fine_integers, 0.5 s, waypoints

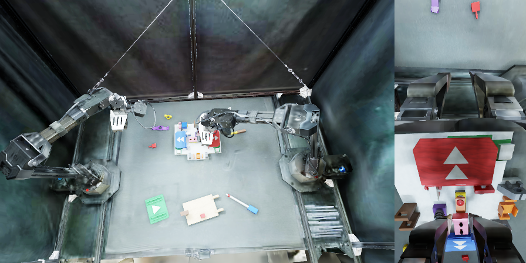R 173 -3 48, 0 26 -96, -100 4 2, 24. L 201 315 171, -1 0 -100, -100 -2 1, 25. Camera -269 8 1036, 44 -1 -90, -5 -100 -2
17300,-259,4756,-20407,21266,2889,2361,20130,31508,17126,22356,-21998,-81,2543

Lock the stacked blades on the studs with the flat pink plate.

17136,-637,3992,-20711,21479,2422,0,20131,31504,17137,22354,-22006,-81,2605
